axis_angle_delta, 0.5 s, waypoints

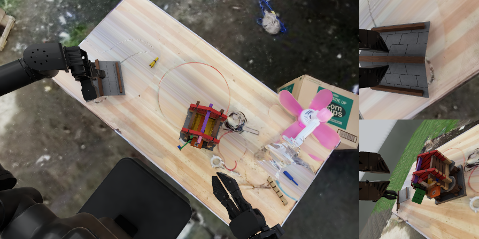R 369 -142 303, 35 83 -44, -88 13 -46, 15. L 397 493 87, 17 20 -96, -77 64 0, 25. Camera 342 -12 985, 14 11 -98, 62 -78 0

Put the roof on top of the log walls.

right gripper: 1.5
left position: 0.1 0.2 -1.0; gripper: 2.6
